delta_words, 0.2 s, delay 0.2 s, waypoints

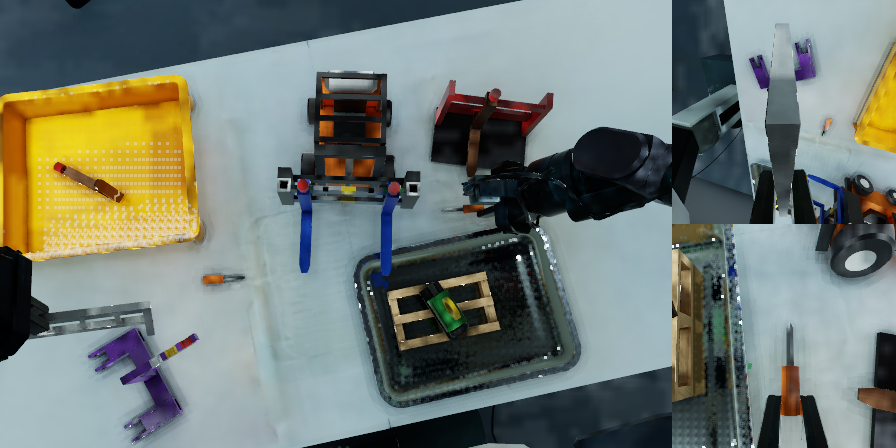R 254 932 227, -53 85 -3, -5 0 100, 13. L -352 667 28, 23 94 -24, -23 29 93, 10. Camera 992, 0 98 21, 100 0 0

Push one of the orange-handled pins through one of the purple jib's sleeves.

R right 1 up 4 away 2 tipaway 1 close 13 L down 1 tipaway 0 close 10
